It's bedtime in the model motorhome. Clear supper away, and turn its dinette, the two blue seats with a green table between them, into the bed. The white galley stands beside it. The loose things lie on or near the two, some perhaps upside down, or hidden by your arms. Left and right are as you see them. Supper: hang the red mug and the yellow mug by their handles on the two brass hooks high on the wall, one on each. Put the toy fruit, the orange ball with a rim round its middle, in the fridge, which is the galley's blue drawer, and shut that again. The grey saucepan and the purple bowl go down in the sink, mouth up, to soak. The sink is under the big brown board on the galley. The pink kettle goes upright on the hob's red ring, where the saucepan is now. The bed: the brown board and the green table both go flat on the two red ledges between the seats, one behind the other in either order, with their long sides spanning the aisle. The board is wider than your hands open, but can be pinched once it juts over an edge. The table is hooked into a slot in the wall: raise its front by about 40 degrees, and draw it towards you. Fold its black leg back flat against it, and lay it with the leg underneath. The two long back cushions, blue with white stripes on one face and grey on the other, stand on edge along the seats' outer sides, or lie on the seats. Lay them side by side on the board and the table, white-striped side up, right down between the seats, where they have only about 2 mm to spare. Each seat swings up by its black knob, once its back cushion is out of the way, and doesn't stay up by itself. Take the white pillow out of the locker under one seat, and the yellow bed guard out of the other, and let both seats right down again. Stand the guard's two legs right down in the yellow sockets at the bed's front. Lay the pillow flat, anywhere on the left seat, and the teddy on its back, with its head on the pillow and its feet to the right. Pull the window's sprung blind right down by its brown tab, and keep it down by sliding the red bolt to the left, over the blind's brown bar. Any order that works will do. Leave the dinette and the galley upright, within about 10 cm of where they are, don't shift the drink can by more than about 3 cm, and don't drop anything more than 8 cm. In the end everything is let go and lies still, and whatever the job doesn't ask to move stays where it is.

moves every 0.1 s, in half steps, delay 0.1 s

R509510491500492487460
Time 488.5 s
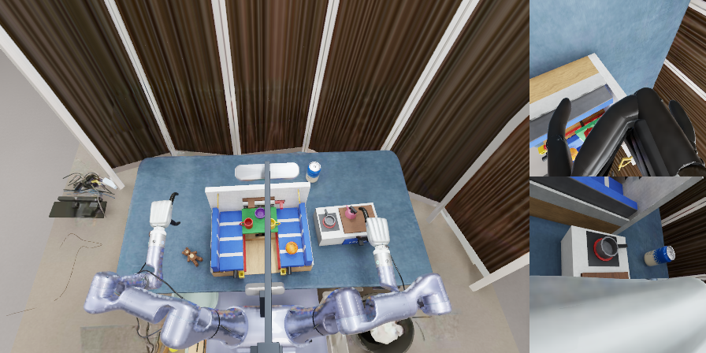C560 R597792367447567552501439580106e621729285 L411791381554570546495448585106e387728292

R518518482500482473460
R521522477500478469469
R520520479501478467484
R520520479501478467495
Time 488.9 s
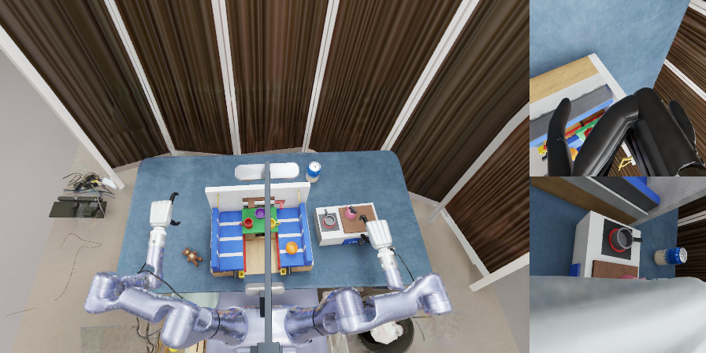C560 R600796363454576546481441578052e621729285 L411791381554570546495448585106e387728292

R520520479501478467500
R516518481501478467500
R515516483502478470500
R514512485504478470500
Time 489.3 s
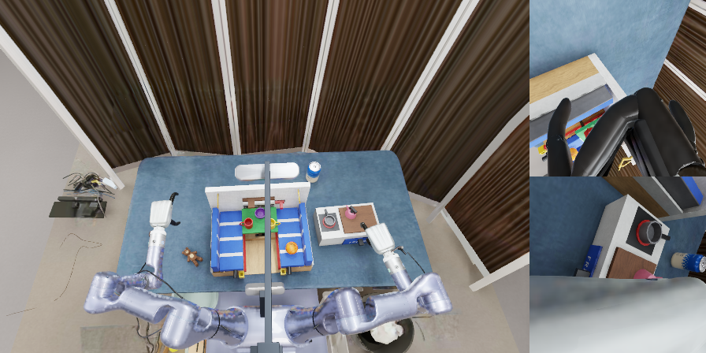C560 R604800359467585541456448573049e621729286 L411791381554570546495448585106e387728292

R514512485505476469500
R509510487504476470500
R509508487504476470500
R508506488504476470500
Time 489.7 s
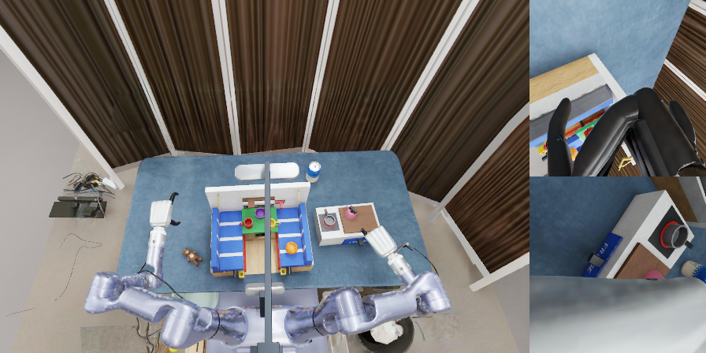C560 R608802356480590539434458563049e621729287 L411791381554570546495448585106e387728292

R509504491506476470500
R507502495506474470500
R504504496505476471500
R502510496505476471500
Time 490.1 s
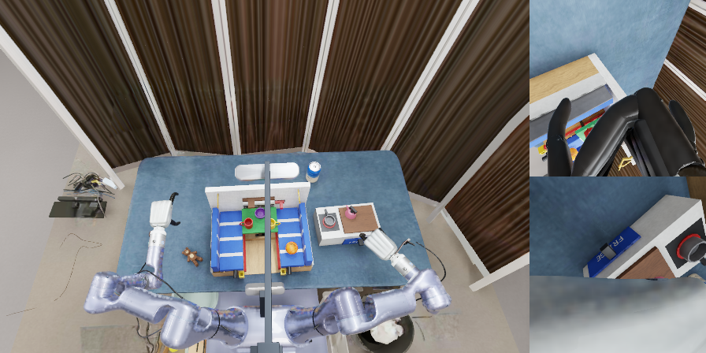C560 R609803354493591540417473548049e620729289 L411791381554570546495448585106e387728292

R503516499505476469500
R499524502505478469500
R499528502504478470500
R498534504503478468500
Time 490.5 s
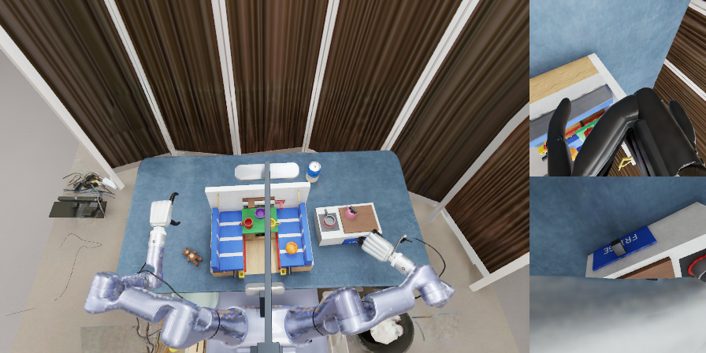C560 R610807354507590544406491532049e620728292 L411791381554570546495448585106e387728292

R495542506503480468500
R492548507502482470500
R494550508503482468500
R491552509503480468500
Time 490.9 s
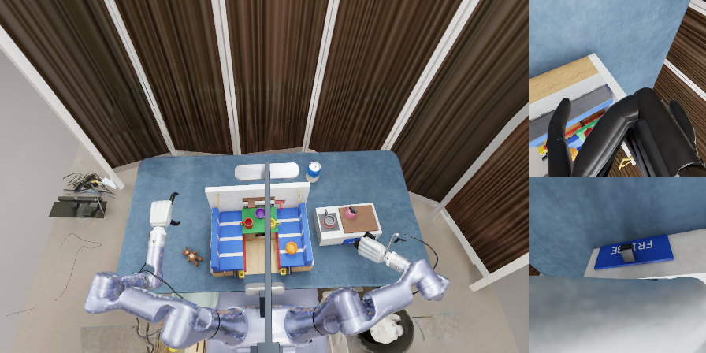C560 R609815356521585549403514518049e618729296 L411791381554570546495448585106e387728292

R491552509503482468500
R491552509501484471500
R494550508500486478500
R496540509501488480500
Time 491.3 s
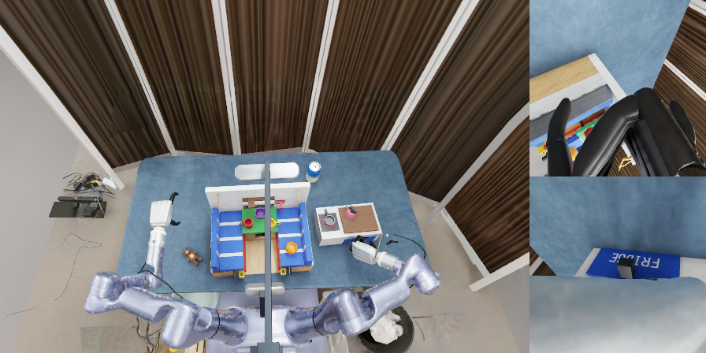C560 R608825358533577554407535507049e616730300 L411791381554570546495448585106e387728292

R499532506499494488500
R501524507
R502522505
R500518504
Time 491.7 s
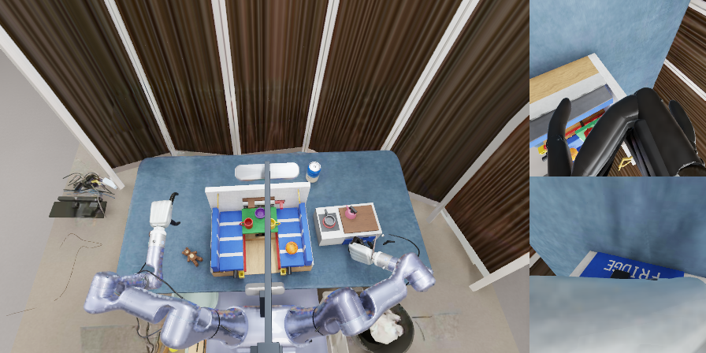C560 R608831359536575555409541503049e615734302 L411791381554570546495448585106e387728292

R501516503501498498500
R502514501
R502516501
R502514501
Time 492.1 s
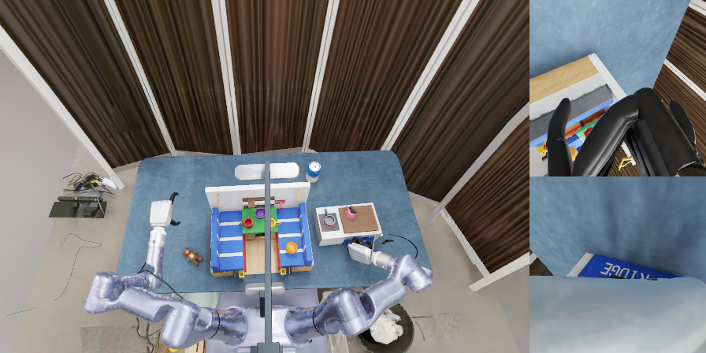C560 R608834360536574556409542503049e614737302 L411791381554570546495448585106e387728292

R501508498
hold
hold
hold
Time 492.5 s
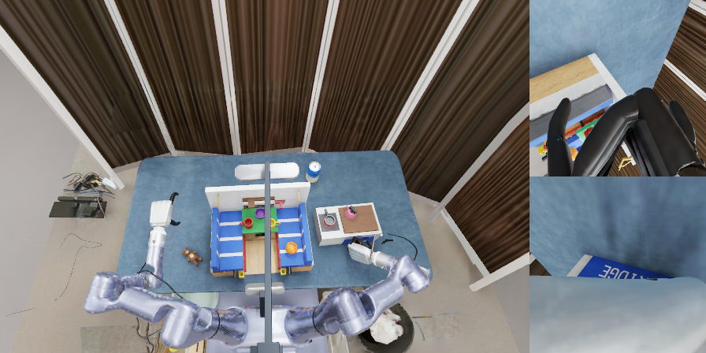C560 R609836361536574556409542503049e614739302 L411791381554570546495448585106e387728292

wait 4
R500500500500500500460
R500500500500500500460
R500500500500500500484
R492496503502498501493
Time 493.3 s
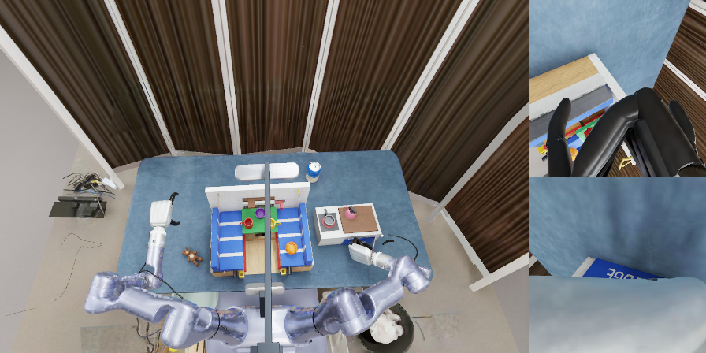C560 R610836360538574555410543503012e614739302 L411791381554570546495448585106e387728292

R492496503502498501493
R492496503501500503493
R496496473
R499496444
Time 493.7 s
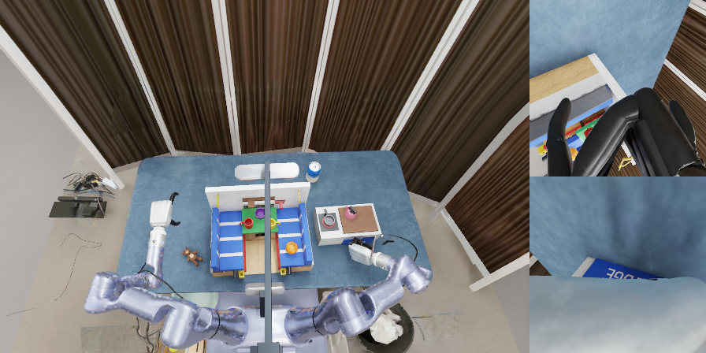C560 R610836359538574556410543503012e614739301 L411791381554570546495448585106e387728292

R500496455
R500496460
R501496453
R502496452
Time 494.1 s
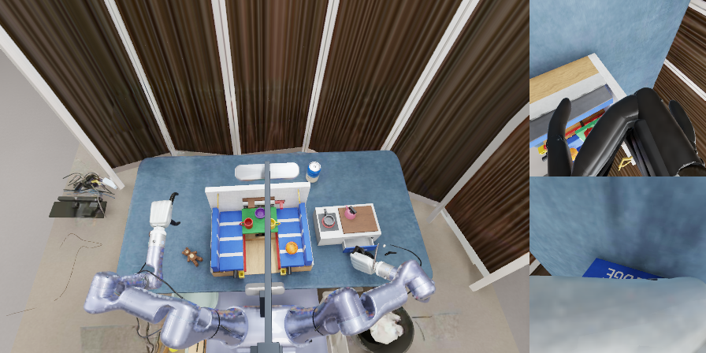C560 R610836349537574556410543503012e616737297 L411791381554570546495448585106e387728292

R499496475
R499496479
R500496478
R501496476
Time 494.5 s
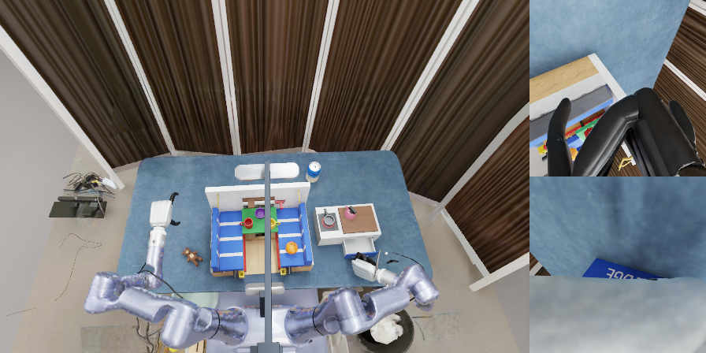C560 R611836343537574556410543503012e618737294 L411791381554570546495448585106e387728292

R498496481
R499496484
R501496485
R501496485
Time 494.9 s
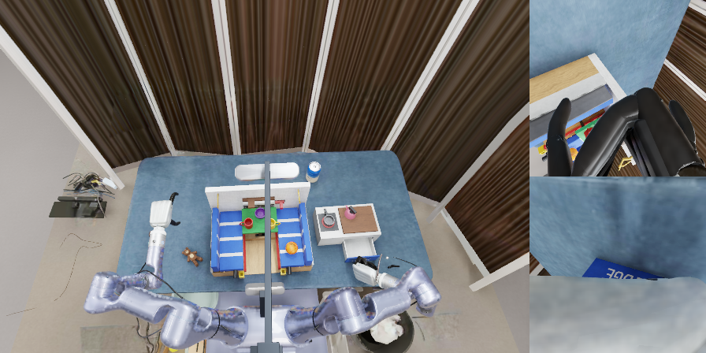C560 R611836339537574556410543503012e618736292 L411791381554570546495448585106e387728292

R501496485
R499496488
R498496495
R498496499
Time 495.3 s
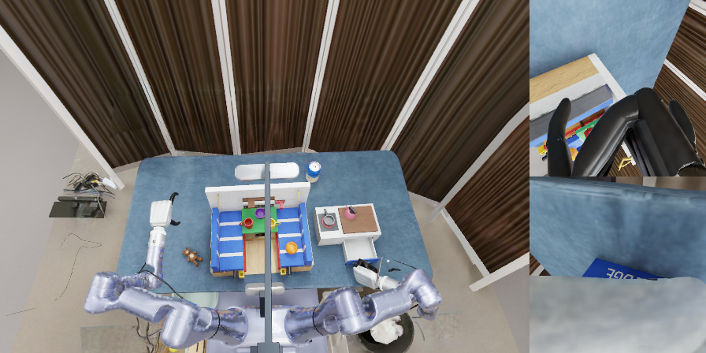C560 R611836337537574556410543503012e619736290 L411791381554570546495448585106e387728292

R499496502
R499496502
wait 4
R499498502500498500538
R499498502500498500538
R501500503501500498523
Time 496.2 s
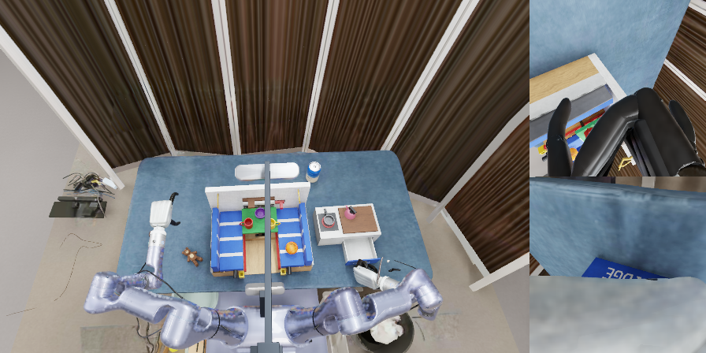C560 R610835337536575556409541503026e619736290 L411791381554570546495448585106e387728292

R510508498498502495506
R506506496
R505502498
hold
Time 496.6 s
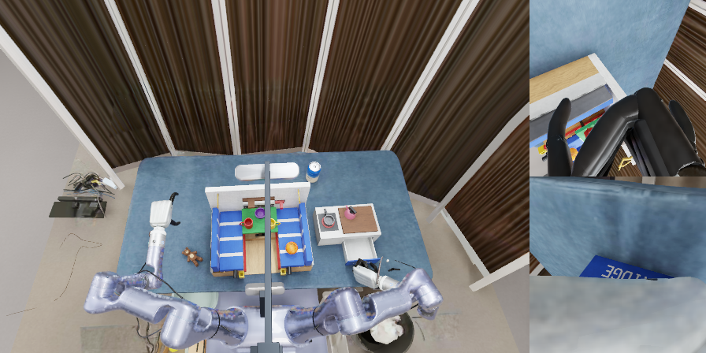C560 R611835337536574556409542503038e619735291 L411791381554570546495448585106e387728292

R495472488
R486444479500498500500
R463424479496484503531
R443418480496472504531
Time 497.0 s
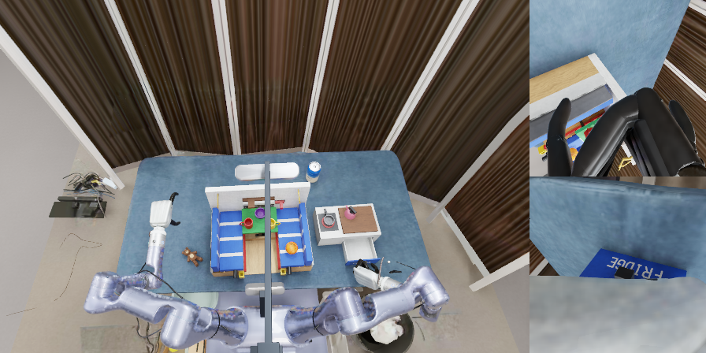C560 R608828334535575556409542500045e620727291 L411791381554570546495448585106e387728292

R430414483496466504516
R428416479494464504505
R425414480496462504500
R425414480495462506500
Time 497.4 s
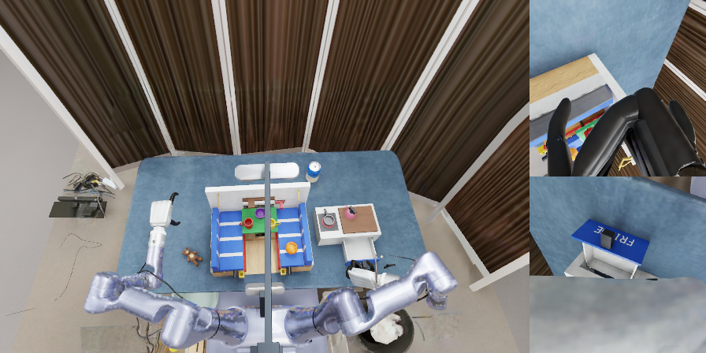C560 R594810330518578560411539477064e616709297 L411791381554570546495448585106e387728292

R421422487490464502500
R416426494490462497500
R422448508489468490500
R432468515489476486500
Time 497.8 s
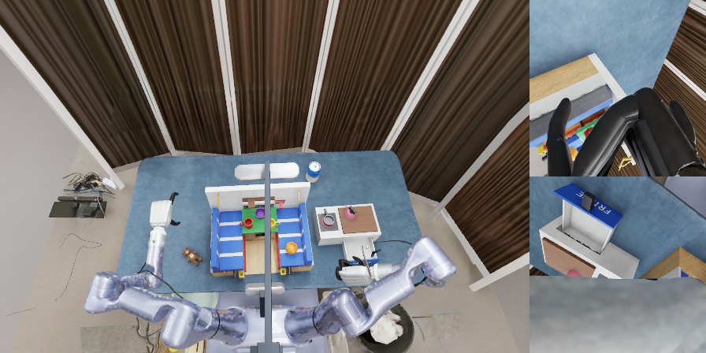C560 R578795328503583556419535452064e608693301 L411791381554570546495448585106e387728292

R444478519492480485500
R443486520490480484500
R437492527489480481500
R442494527492482485500
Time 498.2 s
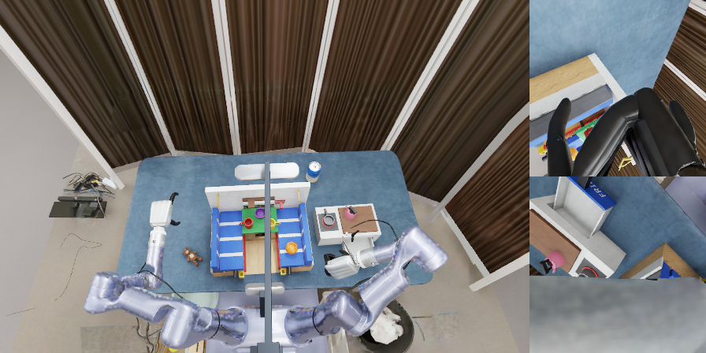C560 R565791332506587548431539439064e598684305 L411791381554570546495448585106e387728292

R442504527492482489500
R437516527488482492500
R432518529488480492500
R456512516493486496500e453510544
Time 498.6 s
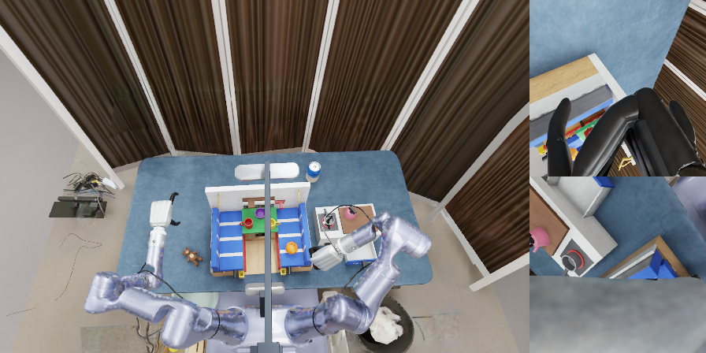C560 R553793338508590542442539429064e590683313 L411791381554570546495448585106e387728292

R458518512493488501500e457522546
R453534517488490501500
R441536520489488504500
R457524510491490504500
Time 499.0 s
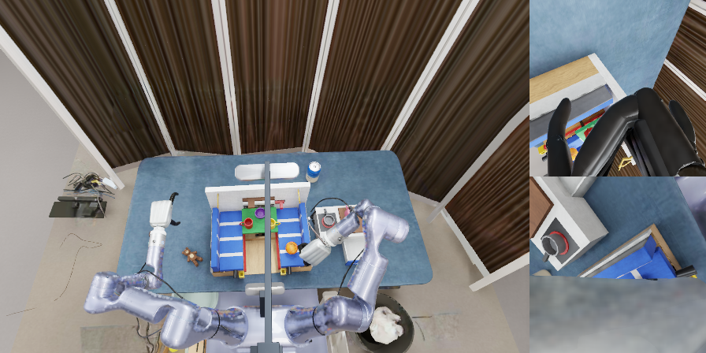C560 R544798342506593537448534422065e582689323 L411791381554570546495448585106e387728292

R464520509492492503500
R469520509492492503500
R467518508494492504500
R475516505495494502500
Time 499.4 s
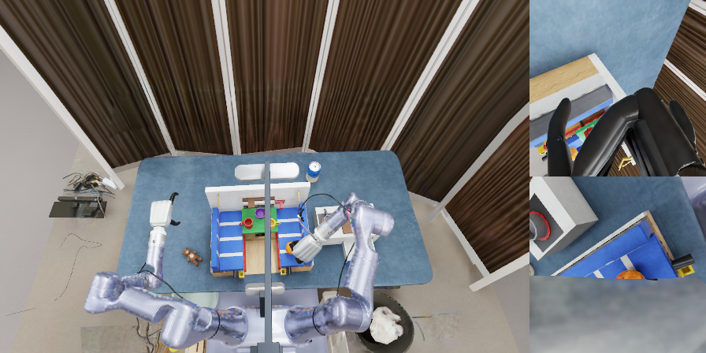C560 R537802345502595532452529417065e577697330 L411791381554570546495448585106e387728292

R478512504495496502500
R483510503
R484508501496496503500
R486508502
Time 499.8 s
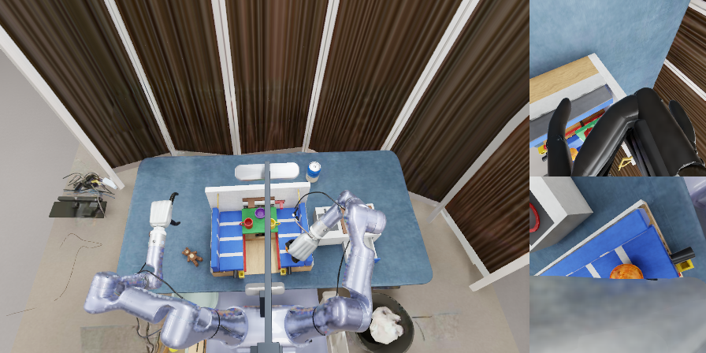C560 R533804347500596529454526415065e574702333 L411791381554570546495448585106e387728292

R486508502497496501500
R486508502e481516511
R489506499
R496504498
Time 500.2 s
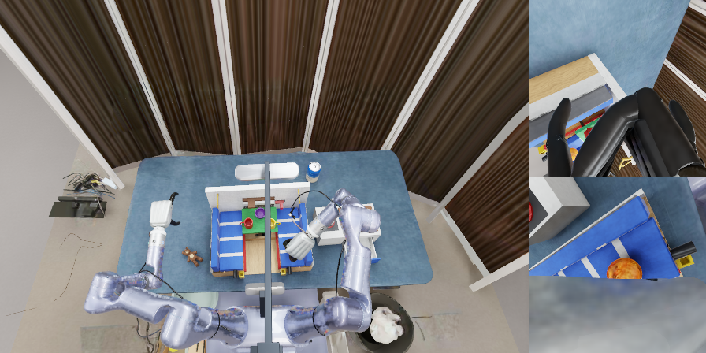C560 R531806348499596528455525414065e572704334 L411791381554570546495448585106e387728292

hold
hold
R500500496
R499500497
R499500497
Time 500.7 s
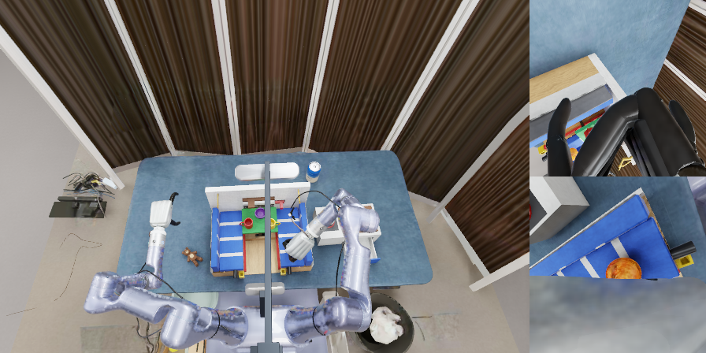C560 R531806347499596528455525414065e571705335 L411791381554570546495448585106e387728292

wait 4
R497524505
R496548509
R498536504
R499526502
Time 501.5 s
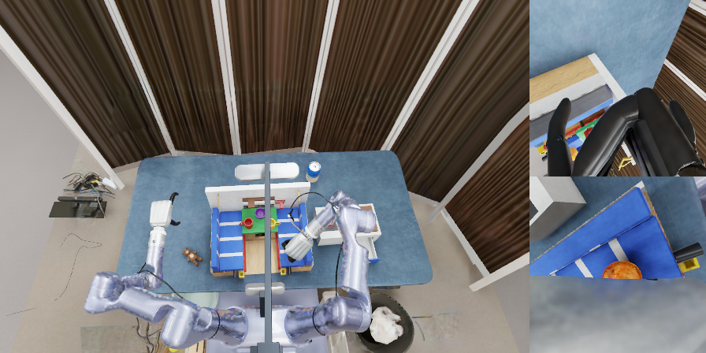C560 R530811348500596528456525414065e570709336 L411791381554570546495448585106e387728292

R499530506
R499524502
R498508499497500501460
R500502500499500502460
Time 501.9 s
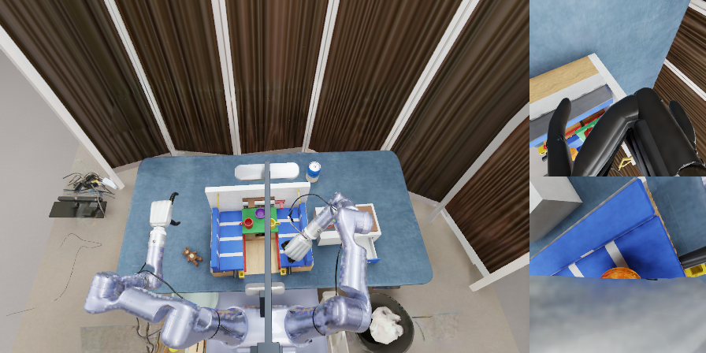C560 R530816349500596528456525414058e570714337 L411791381554570546495448585106e387728292

R501502498499500502460
R501500498499500502460
R501500498498500499460
R501470498
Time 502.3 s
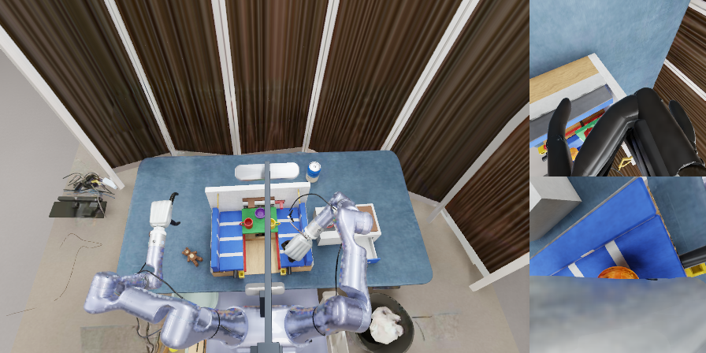C560 R530816349499596528455524414052e570714337 L411791381554570546495448585106e387728292

R498440499
R500454504
R501486503
hold
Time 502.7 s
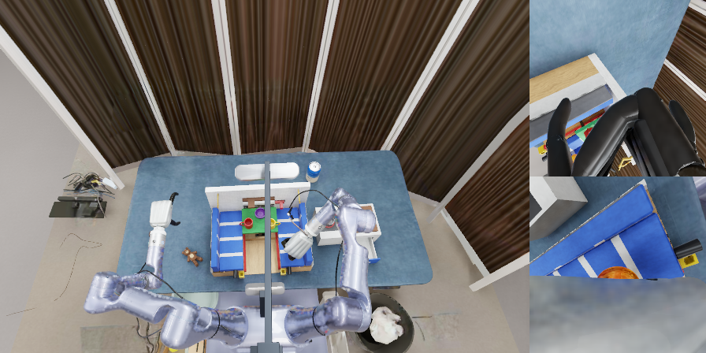C560 R530808349499596527456524414052e570708336 L411791381554570546495448585106e387728292

hold
hold
R514472503493514505490 L528466507497512505460
R527444505486526511490 L555432514495526511460
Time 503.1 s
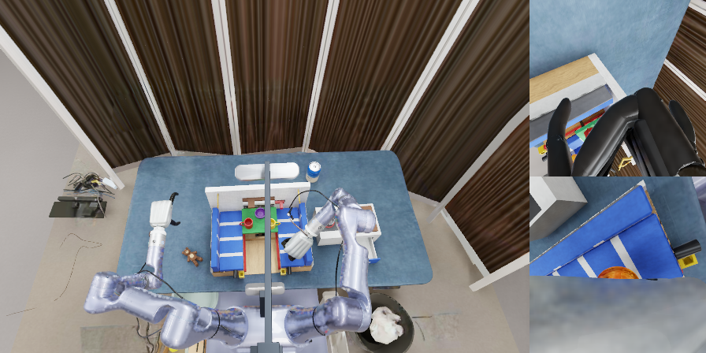C560 R530808349499597526454523414052e571708335 L412790381555571545497449586094e388725293

R533432505482530513490 L568410521497532514483
R531432505482530513490 L567412518496532516500
R531434505482530513490 L570414517495532515500
R531434505482530513490 L567414518495532515500
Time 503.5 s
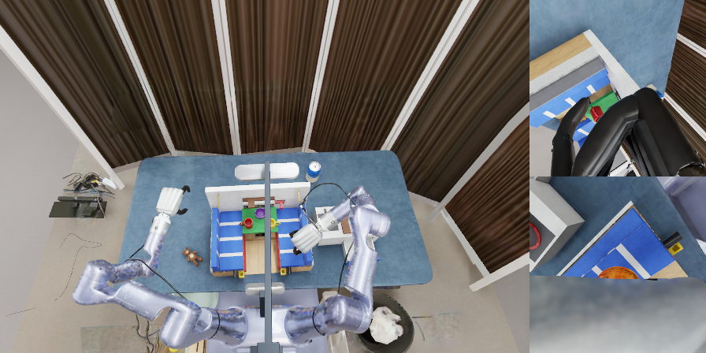C560 R537795349495599514436508424052e580705332 L426774385556577530519452586064e390707295

R529448505486526511490 L564432514495524515500
R529462505489522508490 L560450510497518514500
R529468505488520505490 L563460505496516509500
R533480505487522503490 L566472502496512509500
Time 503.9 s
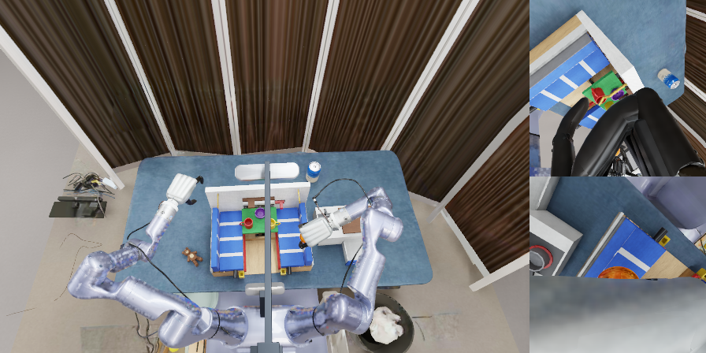C560 R543785350490599504423495436052e586703328 L439762387553583518537458583064e397693296

R537492507489522499490 L572484498496508509500
R540498505490522497490 L577490494495508506500
R544508506491522496490 L576500491495506506500
R548522506490522493490 L575510488495504506500
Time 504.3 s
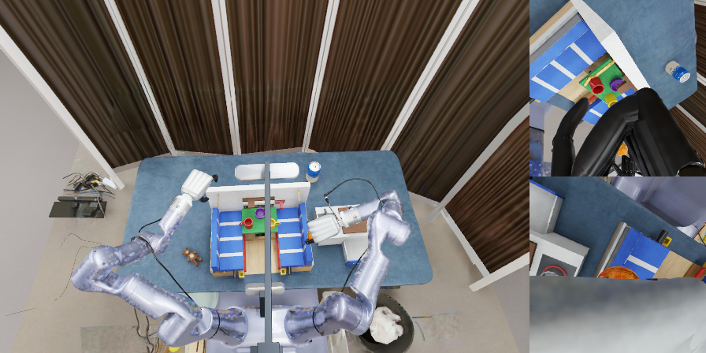C560 R550784351491600497414491450052e591703326 L452759387548587513544463582064e401688299

R550528507489520490490 L577516485492504503500
R548532506489520490490 L567530482495502502500
R548534506490520488490 L558542478498502504500
R548536506490520488490 L555552474496502503500
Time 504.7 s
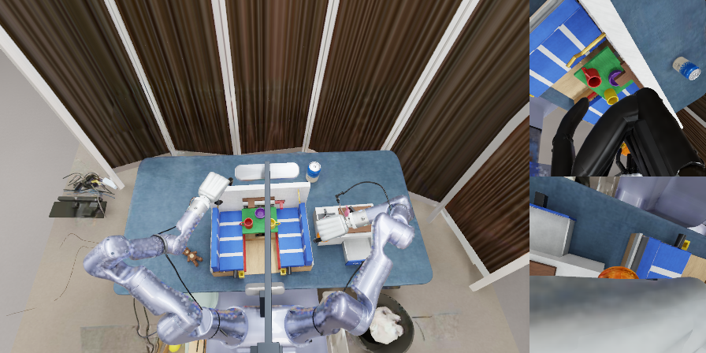C560 R560789352498600491407494464052e594706325 L465763385543589510547468582064e406689307

R548536506492520489490 L548554475496502503500
R551536505490520488490 L542560474496500503500
R550536507489520490490 L539562472496500503500
R550538507492520489490 L539562472496502503500
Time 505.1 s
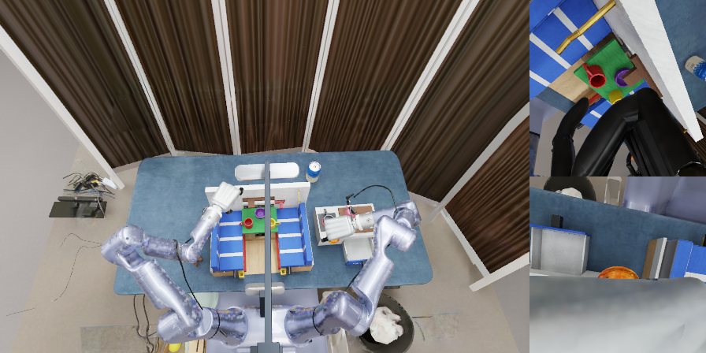C560 R571797353504598483402500478052e596709324 L474775380540591509549470582064e410698317

R552540504495520488490 L539562472498500504500
R554538505495520488490 L538564474498500504500
R555542501499522488490 L539564472498500504500
R556544499505522489490 L535562475
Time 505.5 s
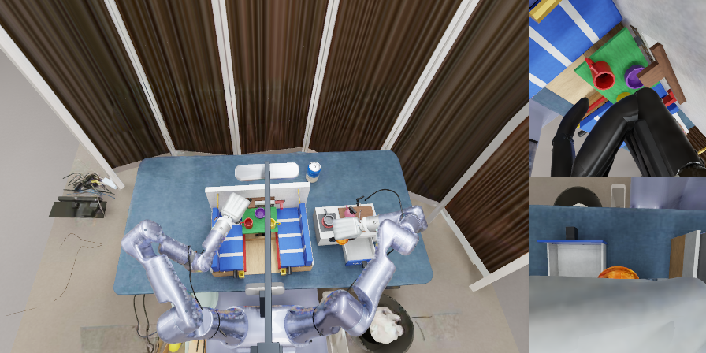C560 R581805355510597478401508492052e599713322 L481787375537593508550473582064e416712326

R557542497505522489490 L538562474498500504500
R557542497513520488490 L521538484
R558542496518520487490 L510512494
R547534495513518491490
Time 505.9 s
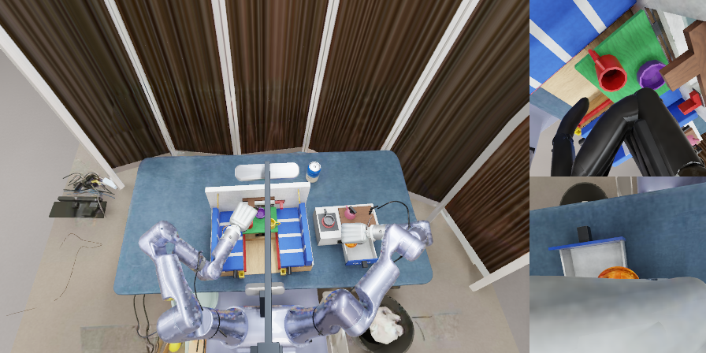C560 R593814354515598484402516507052e604715319 L486796371535593507551475582064e422724330

R547534496515516492490
R551540497521516490490
R543534490515516492490
R539534493515516492490
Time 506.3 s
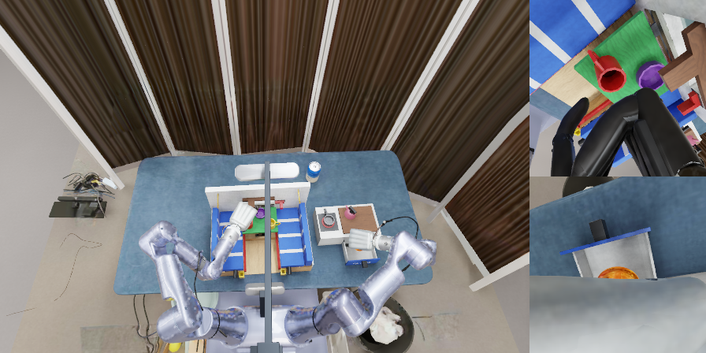C560 R603821353521598495404522519052e609716313 L486796371535593507550475583064e422724330

R547540496521518490490
R533532492512514495490
R517532493504508500490
R515540505507504499490
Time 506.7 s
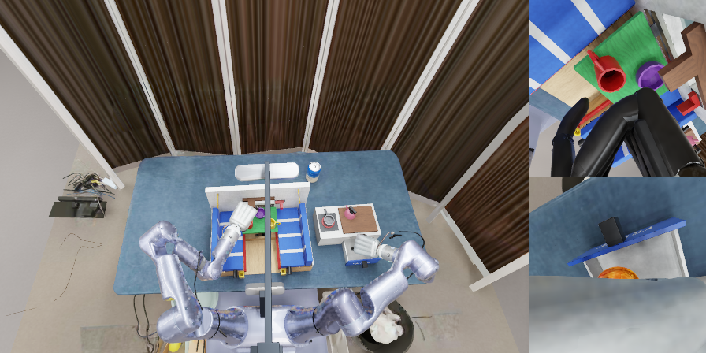C560 R611828352527596503408524530052e613721308 L486796371535593508550474583064e422724330

R513546497
R504540500
R503528504
R502522501
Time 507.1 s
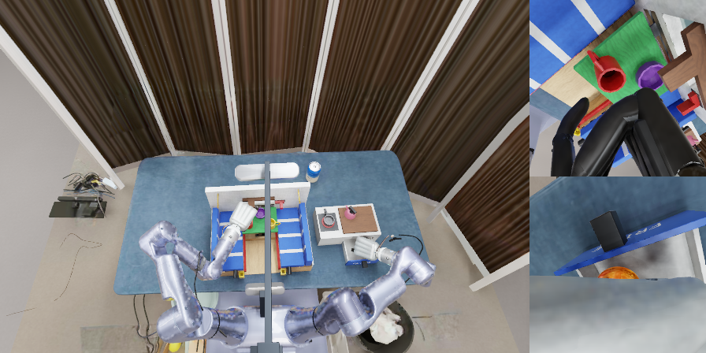C560 R613836352527596505409525532052e613730306 L486796371535593508550474583064e422724330

R500510500500502500519
R498502499500502500519
R501498503502500501513
R502498505502500501505
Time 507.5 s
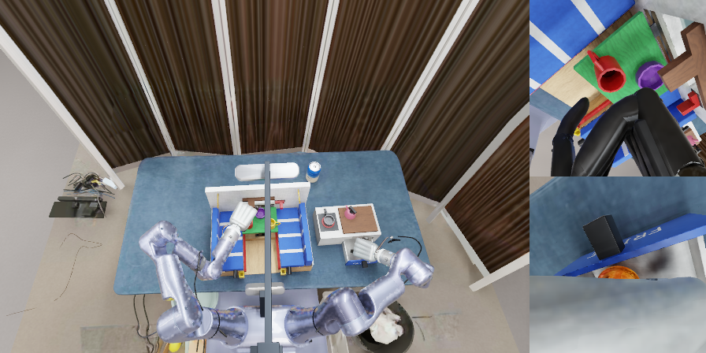C560 R613838352527596504409524533056e613732306 L486796371535593508550474583064e422724330

hold
hold
hold
R498486499500492500500
R498474499500486500500
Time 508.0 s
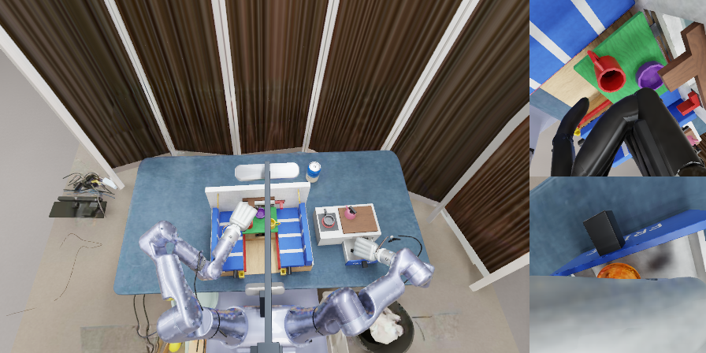C560 R613838352527596505408524532057e613732306 L486796371535593508550474583064e422724330

R499472502501484498500
R500484504501490498500
R499486502500492500500
R499484502500492500500
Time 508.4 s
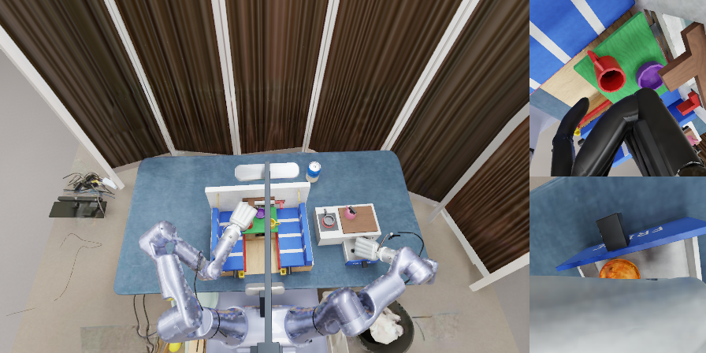C560 R612834352526596507406524525057e613731306 L486796371535593508550474583064e422724330

R499482502501490498500
R501482503501490498500
R501482503500490500500
R501484503500492500500
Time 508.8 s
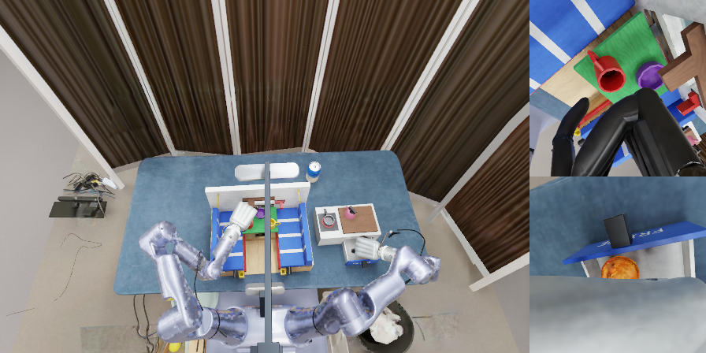C560 R612831352526596509405524519057e613730307 L486796371535593508550474583064e422724330

R499492502
hold
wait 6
R493472465513504504500
R487446428527510509500
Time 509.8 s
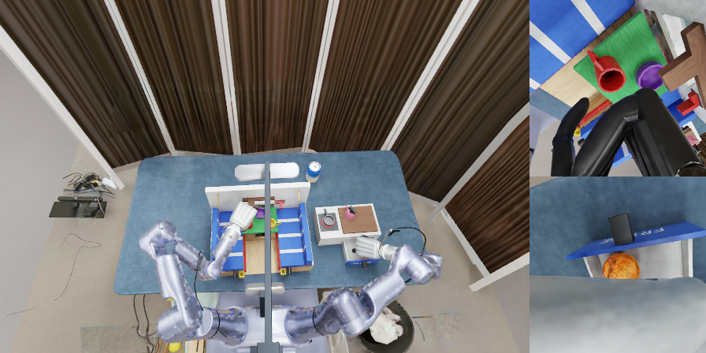C560 R611829351525596512404523516057e614728306 L486796371535593508550474583064e422724330

R492448418527520513500
R492456436529520513500
R492494445530520511500
R493532447530520511500
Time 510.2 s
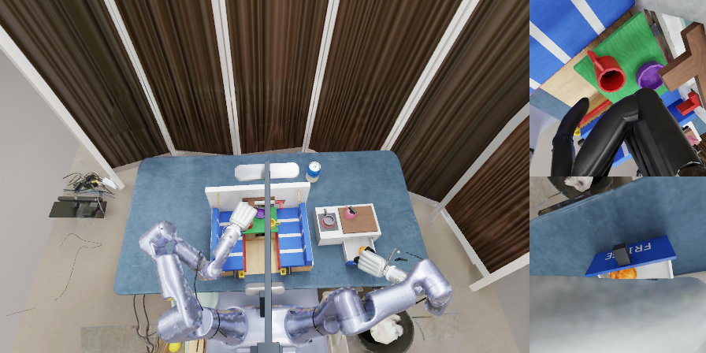C560 R609819337521592531405512529057e619724292 L486796371535593508550474583064e422724330

R488552456524518510500
R491552469521516508500
R495544488513510504500
R495540497505504503500
